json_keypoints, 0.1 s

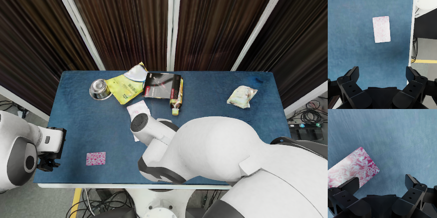R 347 -68 17, -12 -36 -93, -29 -88 38, 85. L 320 359 169, 0 0 -100, -100 1 0, 85. Camera 188 -25 883, 40 -1 -92, 0 -100 1
{"right": {"points": [361.8, -24.4, 127.7, 362.7, -21.5, -3.2, 331.9, -113.6, 36.6]}, "left": {"points": [320.6, 359.5, 289.0, 268.0, 359.6, 169.1, 372.9, 358.8, 169.0]}}

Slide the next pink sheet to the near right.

{"right": {"points": [348.1, -65.7, 127.8, 349.1, -62.2, -3.1, 318.5, -154.5, 36.2]}, "left": {"points": [320.8, 359.6, 289.4, 268.2, 359.7, 169.5, 373.1, 358.9, 169.4]}}
